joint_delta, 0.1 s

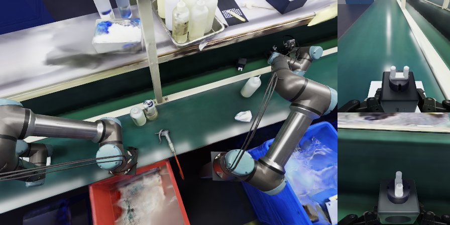R joints -118 -153 -56 -31 124 -224, 816 -726 34, 63 29 -72, 42 -91 0, 58. L joints 13 -130 -121 34 93 -182, -43 989 57, -24 77 -59, 95 30 0, 58. Camera -100 2 1018, 39 3 -92, 3 -100 -2

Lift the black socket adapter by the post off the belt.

R500500500500500500459 L500493501507500500460
